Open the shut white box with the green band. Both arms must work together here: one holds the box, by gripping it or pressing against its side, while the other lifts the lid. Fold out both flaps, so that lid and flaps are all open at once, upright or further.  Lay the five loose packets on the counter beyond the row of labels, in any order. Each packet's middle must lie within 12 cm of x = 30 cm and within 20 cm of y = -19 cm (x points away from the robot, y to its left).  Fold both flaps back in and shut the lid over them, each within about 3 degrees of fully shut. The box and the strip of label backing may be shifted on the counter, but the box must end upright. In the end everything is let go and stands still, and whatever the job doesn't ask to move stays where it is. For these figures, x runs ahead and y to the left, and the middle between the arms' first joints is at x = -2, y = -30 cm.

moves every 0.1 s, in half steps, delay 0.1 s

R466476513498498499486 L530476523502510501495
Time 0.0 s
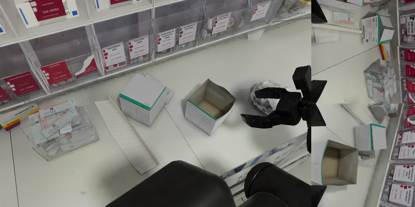C553 R571648364435558550559497581103e612660275 L386654250492558581599495514103e446661171

R430452523498494499486 L560452544505520503495
R408438527499490497475 L572436555506526506491
R428450527503490499481 L570436556506524506494e435482510
R459470521504494497488 L538460534504514505500e458482502
R473480508498500499500e559420509 L505484507
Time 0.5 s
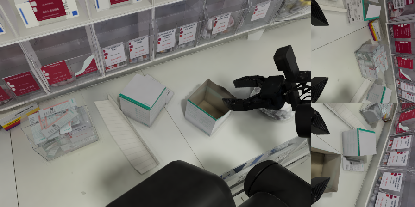C553 R556638370433558546554497584077e618652292 L402642261506555584600496496094e437659172

R452462513495502497486e574378536 L527472522502508501495
R428436523495500497486e572346569 L558450543504520502495
R397414526495496497475e557326600 L572436555507526508491
R375394528496492498482e542306612 L567430553508522507493e419414481
R396404519496494500475e530336587 L552444538504516505491e442426477
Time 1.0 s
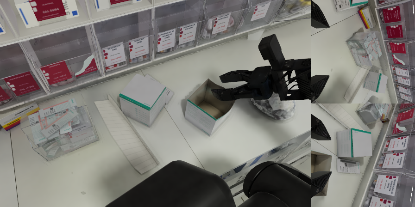C553 R546634375433560543552498585053e624635301 L412635269515552584599497484086e426652173

R393404521496496500482e512334586 L566434545506520506494e428422495
R392410530494496499488e493342585 L577430551506524506500e427410496
R436452525e487404552 L549450536504518505500e453438499
R483494511 L511488508
R501504503
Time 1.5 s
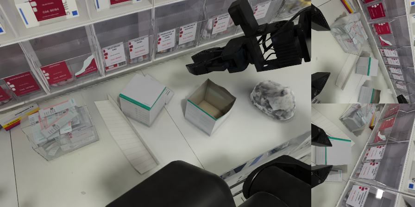C553 R528619379432562539550500587036e626609315 L424623278525550583596501471080e415638171

hold
hold
R494502506e499496502
R478506520501502498500e494482511
R456516540e487464525
R430532553500502496500e475450537
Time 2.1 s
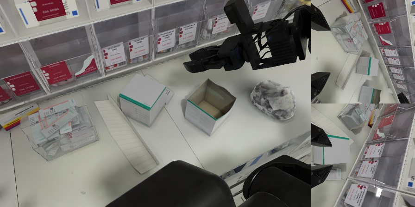C553 R523618383432561541551499586036e623605318 L424623278525550583596501470080e415638171

R411554563501502494500e461444551
R392578560499500493500e446448562
R381600551e432460570
R375618537e421478573
R379630518496498498500e417496569
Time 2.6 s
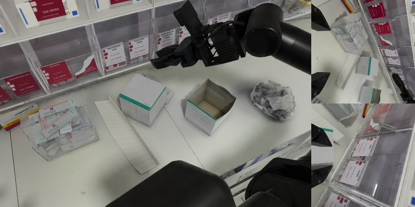C553 R495635399434561543552496585036e611595332 L424623278525550583596500470080e415638171

R386630500496496500500e420510559
R407624486493496501500e428520549
R430598482493498501500e442522535
R460566485e463516521
R484528491e486508508
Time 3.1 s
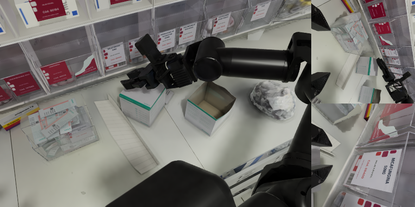C553 R473659397432561540550500586036e596597343 L424623278525550583596500470080e415638171

R498508499
hold
hold
hold
R494506506
R488516509
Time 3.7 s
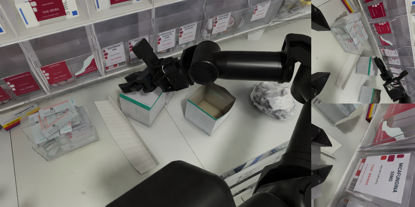C553 R472660398432562540551500586036e593598344 L424623278525550583596500470080e415638171

R482522508
R485524508
R485526508
R485526508
R486526504
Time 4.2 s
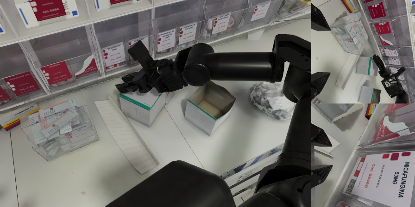C553 R468665400432561540551500586036e589599346 L424623278525550583596500470080e415638171

R488526505
R496520495500498500500
R503514486500496500500
R511510476498494499500
R514508474
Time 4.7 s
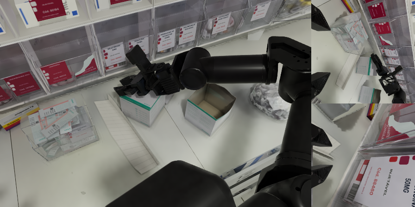C553 R467667399431561539549500587036e588600346 L424623278525550583596500470080e415638171

R518508471498496499500
R519510469498494499500
R519512469496494498500
R519512469496494498500
R518514467499494497500
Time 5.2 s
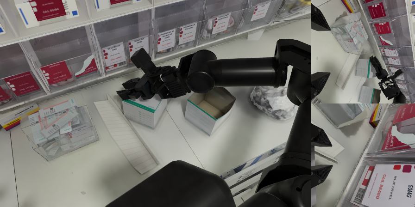C553 R470667394429560536545500589036e593601344 L424623278525550583596500470080e415638171

R520514468497494496500
R518514467496494498500
R520514468496494498500
R521514466496492498500
R521514466497492496500
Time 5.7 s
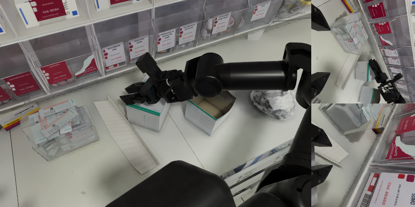C553 R474667388427560533541500591036e599601341 L424623278525550583596500470080e415638171

R512486477
R505456487
R536432501501486507500
R570422513503470515500
R601434528502470517500
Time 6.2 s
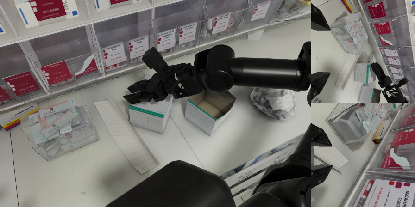C553 R482657384421558521527502596036e606600336 L424623278525550583596500470080e415638171

R599434527502472517500
R560460519501486510500
R518484512
R496496498
R496496498
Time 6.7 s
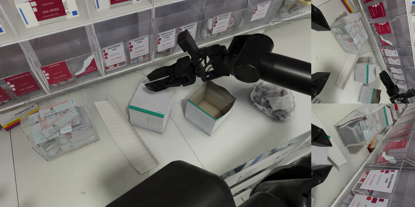C553 R495648388416552512515502599036e616602328 L424623278525550583596500470080e415638171

R499496497
R499498497
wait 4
L500498504e498494499
L499494511501500503500e492486498
L502488522500504504500e484472500
L504482534501506507500e474458502
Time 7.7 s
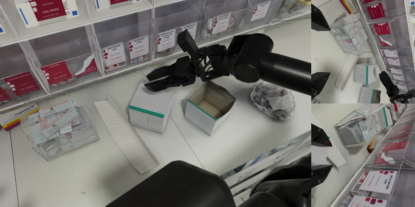C553 R495648388415552511515502599036e616602328 L424622280525550583595502470080e413634171

L506480547501508510500e468444505
L512480557500510512500e462434511
L516480570500510512500e457422520
L527482581500512509500e454412530
L535488590501512507500e455406541
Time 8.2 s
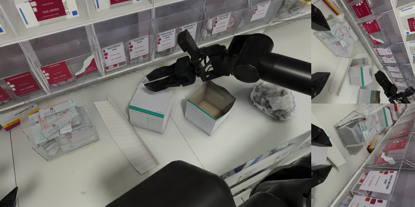C553 R495648388415552511515502599036e616602328 L427615296526549583592512463080e404618176

L545496597500512504500e456404556
L555508603498512504500e457404570
L564520608499510502500e462404586
L572534610496510498500e469412599
L578548608496508495500e476416615
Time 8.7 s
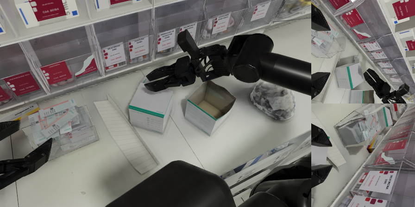C553 R495648388415552512515502599036e616602328 L440615324532547582589516456080e395596194

L583560607496504495500e486426627
L586576597494502494500e495440634
L590586590492502493500e507454643
L588600580490498492500e517468644
L590604569492496493500e527480642
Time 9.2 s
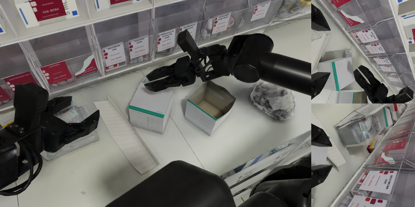C553 R495648388415552511515502599036e616602328 L460630350534546582590510457080e395582225

L588610555492496493500e536492638
L585610544491494495500e545504631
L580610532491494495500e552514622
L580602521493494496500e556520610
L571598511492494498500e557524597
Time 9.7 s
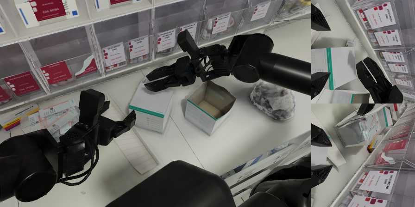C553 R495648388415552511515502599036e616602328 L479654362531548582593503463080e405582256

L566586504495496497500e557528583
L557574499496496498500e553528570
L549562495496496498500e546526557
L540548494496496498500e540520544
L528536495e531516531
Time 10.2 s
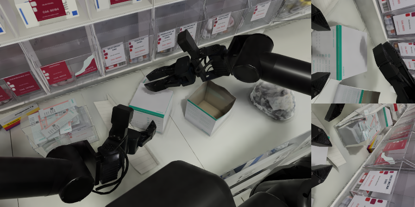C553 R495648388415552511515502599036e616602328 L492670362528549582595500468080e416587272

L517520498e517510519
L504508500e508504507
hold
hold
hold
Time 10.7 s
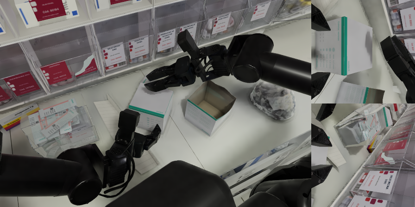C553 R495648388415552511515502599036e616603328 L495673362528550582595500468080e419589276

hold
R500500504499500502500e500502500
R505502512496496507500e499504502
R513504523495494513500e495506504
R525514534496492516500e494508506
R538526534496488516500e491512509
R554536534498486512500e490516510
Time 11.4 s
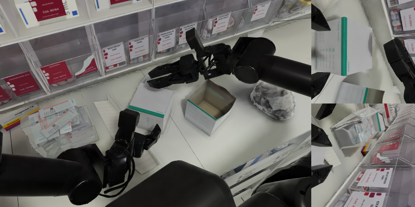C553 R498649392409541503505506600036e615604329 L495673362528550582595500468080e419588276

R568546526501484510500e491518509
R576550514505482507500e492518507
R579558502506480501500e492518507
R576558494506482497500e493516505
R561546492505486496500e495512504
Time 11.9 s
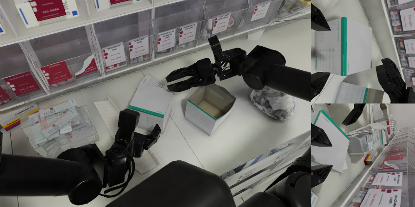C553 R517659394408536487487501599036e613608331 L494673362528550582595500468080e419588276

R538530493502492496500e496508503
R514514499e497504501
R502504501
hold
hold
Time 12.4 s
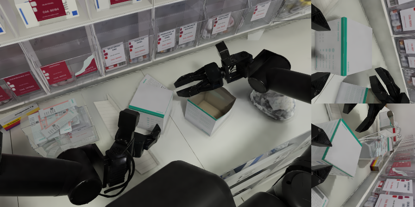C553 R521663393409538484483500599036e613609331 L494673362528550582595500468080e419589276

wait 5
R498504499 L505504507
R494510499 L508508515
R491512500 L511510517
R489514499 L514510517e490540501
R490512497 L515510515e487546500
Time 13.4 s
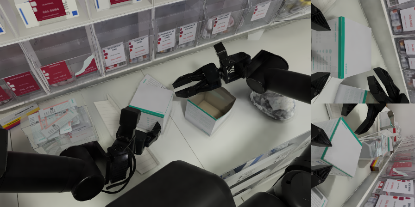C553 R520665393409538484483500599036e612610332 L496674365528550582594501467080e421591277

R490512497 L508510518
R489508494 L511510517
R488506493 L514510517
R486504492 L511506508e492532498
R486506492 L506504501e484534491
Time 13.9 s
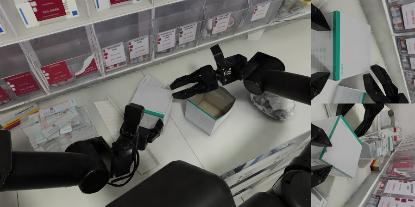C553 R517666392409538485484500599036e611610332 L498677370528550582594501467080e420597278

R489498494
R496492495
R497482494
R497474494 Le489522492
R496470491 Le485526490
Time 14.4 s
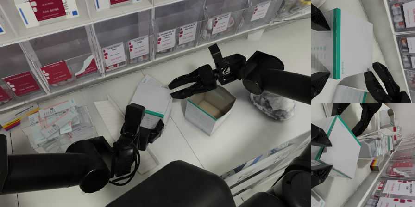C553 R516664392409538485484500599036e612609331 L498677369528550582595501467080e418600277

R496468491
R495468488
R495470488
R493472487
R494472485 Le489524492
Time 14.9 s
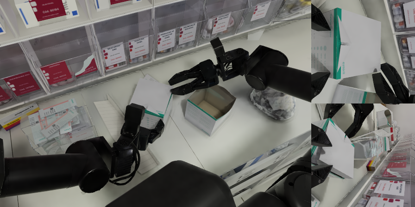C553 R516657390409538485484500599036e615608329 L498677369528550582595500468080e417603276

R492472485501496498500 Le489526492
R493474483501494494500
R493472480502492492500
R493472480502492492500
R493474480500492491500
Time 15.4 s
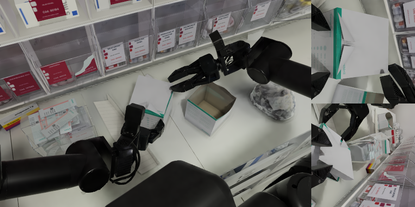C553 R515651388411543483481500598036e617606327 L498677369528550582595500468080e415606275

R494476478501490489500 Le492520493
R493478476503490490500 Le492520493
R491478475502492492500
R490480472502492492500
R490482472502492492500 L499500502
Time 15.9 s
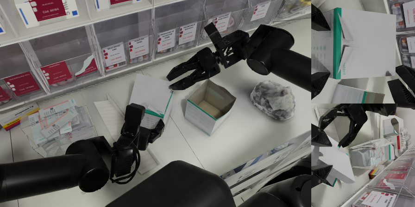C553 R514645384416551479476499597036e617604327 L498677369528550582595500468080e415608274

R491484470500492491500
R491486470500492491500
R490488467500492491500 Le496518495
R490490467500492491500 L501500503e494520494
R489490466502492492500
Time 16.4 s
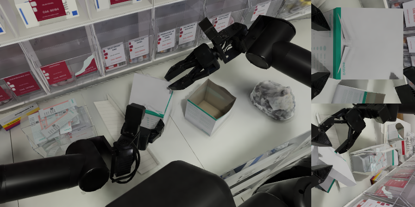C553 R512640379421557477471499596036e617602327 L498677370528550582595500468081e414609274

R489494466502492492500
R490498465500492491500
R491500466500494491500
R491500466500494491500
R490494472502494492500
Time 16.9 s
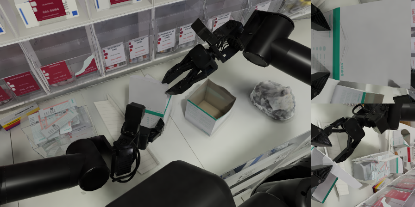C553 R510639372427563474467501594036e617601327 L498676370528550582595500468081e414610274

R490492472504496493500 Le496514495
R490494472503496495500 Le496516495
R489496474503496495500
R491500475503496495500 L500502500
R490502472505496496500
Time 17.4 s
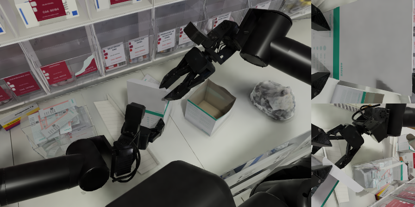C553 R508639365432568472463501593036e617600327 L498677370528550582595500468081e414612273

R491502475503496495500
R491502475503496495500
R489504474503496495500 L502498501
R490504472 L498494492500500500490
R489504474 L493490480500500500490e484506484
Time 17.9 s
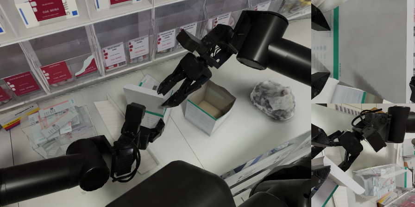C553 R505640358436571472461501592036e616600328 L498677370528550582595500468079e413612272

R495502484 L494490485500500500492e485506485
R495502484 L494490485500500500487
R493504480 L495490477500500500489
R495504484 L495492484500500500492
R497504485 L494490485500500500487
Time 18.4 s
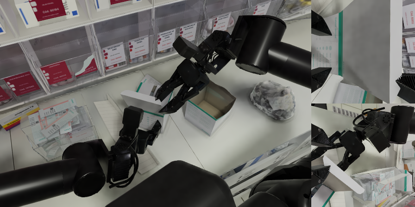C553 R504641354436571472460500592036e617600327 L497674365528550582595500468061e410612269

R494506481 L491488479500500500489
R495506484 L492492485500500500492
R495508484 L492492485500500500487
R494510478 L492490477500500500489
R497508485 L492492485500500500492
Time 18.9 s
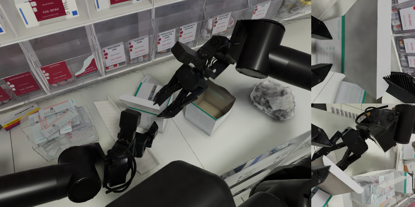C553 R502643350435571472461500592036e617600326 L495672360528550582595499468043e407611267

R497510485 L492492485500500500487
R494514481 L491490479500500500489
R498512483 L492494485501500503492
R497514485 L492494485501500503487
R496516482 L494490478500502500489
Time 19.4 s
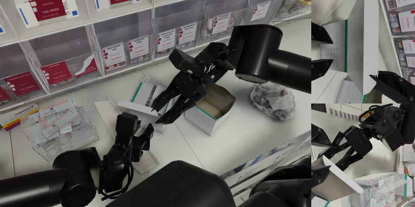C553 R501645347435571473461500592036e618601326 L494670357527550582595500468028e405610264

R498514483 L495492484500500500492
R499514486 L492492485500500500487
R496518482 L494490478500502500489
R497514485 L492492485500500500492
R497514485 L493492483499500502487
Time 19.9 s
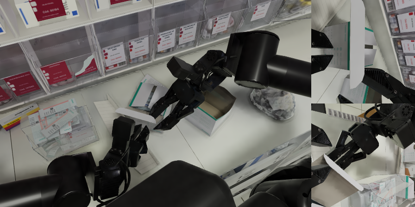C553 R500648343435571472461500592036e618601326 L492668352528550582595500468011e402608260

R495518484 L492490477499500502489
R497514485 L492492485500500500495
R505482507507490504491 L483474456
R510452528516480504491 L474450422
R508438543519480506484 L460436410
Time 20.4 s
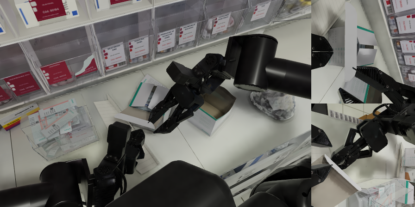C553 R501646344437572471454495589030e618601326 L489662342528550582595499468000e398605251

R502434542521480507488 L449434413
R501436544520480504484 L435432423499492502500
R499436543520478504489 L424430436497486501500
R496436545519478506484 L412424452499484502500
R493436546519480506488 L406424464499484502500
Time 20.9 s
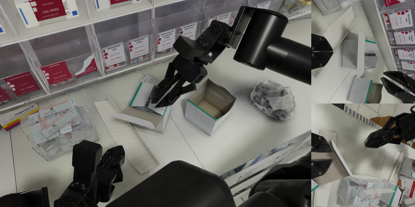C553 R502630354440574471437478575006e613597330 L473648322522555581597498474000e391597223

R491436545519480506495 L401422473501484503500
R491436545519478506500 L399420477501482503500
R488438548520478504500 L398420478499482502500
R485438549522480505500 L397418480501482503500
R482436549521480507500 L397418480501482503500
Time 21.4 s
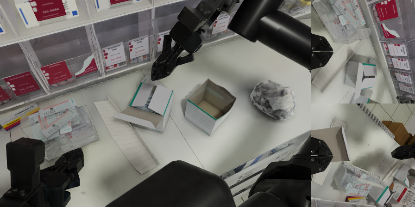C553 R500615366442577473425463555000e604592337 L449633314510559580599499488000e393596197

R481436551519480506500 L400422479499484502500
R477436551519478503500 L400422479500484500500
R475436550520478504500 L400424475499482502500
R483462532511490504500 L439452487502488501500
R493488512 L482476499
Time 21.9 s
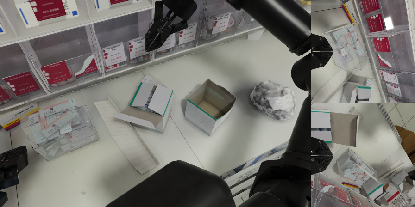C553 R495601377444579476419453535000e591586343 L426617308499561579600500501000e395598189

hold
hold
hold
R495506502503498499500e495500502
R481520506511494497500e484496505
R460540510523488492500e467492510
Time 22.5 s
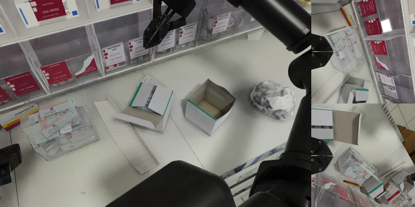C553 R493602378445580478418452532000e587585344 L426617308499561579600500501000e395598188

R443562512533482486500e452486513
R431578510539474483500e438484514
R428592506546466477500e427482513
R430604498551456473500e417480510
R440612490549446468500e410478506
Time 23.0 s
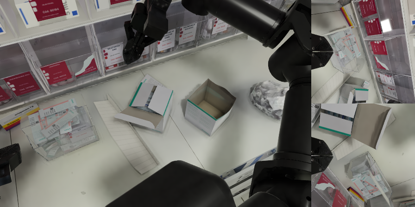C553 R477623381462593501408462491000e572582346 L426617308499561579600500501000e395598188

R456620485548438462500e404478500
R479622484544434458500e404480493
R505618487538432450500e405482487
R530606496534434446500e406484481
R552586505530440441500e410486476
